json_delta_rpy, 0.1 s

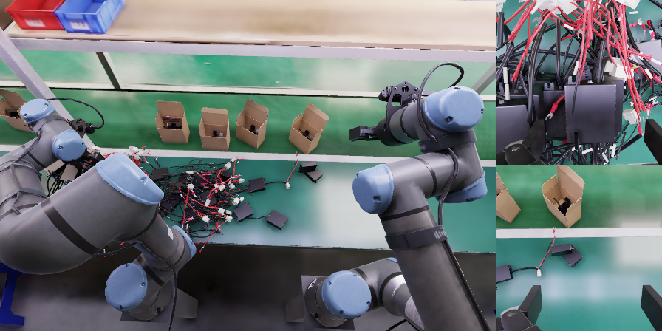R 375 -362 442, 49 1 -87, 0 -100 -1, 88. L 395 558 190, 0 0 -100, -8 -100 0, 87. Camera -91 -30 1015, 54 1 -84, 3 -100 1

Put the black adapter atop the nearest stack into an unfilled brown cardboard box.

{"left": {"position": {"x": -0.2, "y": 0.1, "z": -4.7}, "rotation": {"roll": 0.0, "pitch": 0.2, "yaw": 0.3}, "grip": 0.87}}
